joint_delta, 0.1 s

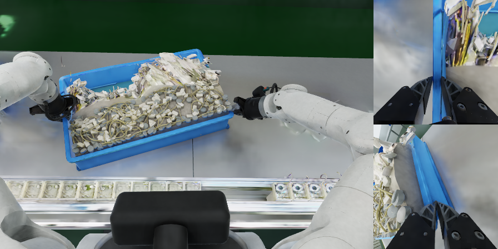R joints 7 -45 -48 -68 149 27 13, 558 -206 78, 41 57 -71, -6 -76 -65, 0. L joints -22 -50 66 -63 -161 47 22, 503 401 93, 11 2 -99, 32 -95 2, 16. Camera -5 -6 850, 55 -3 -84, -1 -100 3

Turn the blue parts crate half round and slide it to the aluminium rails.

R509504504449511483482500 L502511506511526510482498
